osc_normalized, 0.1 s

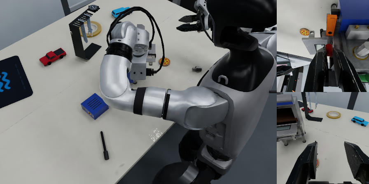R 297 -237 165, 86 41 -30, 43 -90 0, 44. L 297 2 162, 31 -42 -85, 78 62 -2, 10. Camera -78 437 711, 40 -46 -79, -75 -66 0

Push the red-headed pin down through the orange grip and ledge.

[0.000, 0.000, 0.000, 0.000, 0.000, 0.000, -0.12, 0.004, 0.001, -0.005, -0.002, -0.005, 0.001, 1.00]
